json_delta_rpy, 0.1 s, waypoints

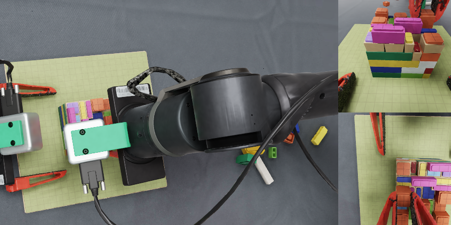R 341 -4 68, -2 21 -98, 99 14 1, 14. L 356 57 9, 10 -93 -34, -99 -11 0, 98. Camera 303 190 704, 10 -39 -91, -5 -92 39

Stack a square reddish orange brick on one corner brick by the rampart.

{"right": {"position": {"x": -0.8, "y": -1.2, "z": 0.7}, "rotation": {"roll": -0.3, "pitch": 0.6, "yaw": -0.3}, "grip": 0.00}, "left": {"position": {"x": -1.9, "y": 2.3, "z": -6.6}, "rotation": {"roll": 1.0, "pitch": 0.4, "yaw": 0.1}}}
